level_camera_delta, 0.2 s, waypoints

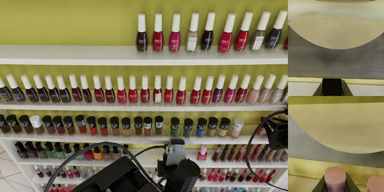R 371 435 413, -19 19 96, 98 2 19, 17. L 85 584 414, -2 20 98, 100 0 2, 16. Camera 503, -1 63 78, 100 1 0

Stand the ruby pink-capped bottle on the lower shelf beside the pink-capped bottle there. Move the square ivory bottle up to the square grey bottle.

R496479481504500498492 L495499503502502501494
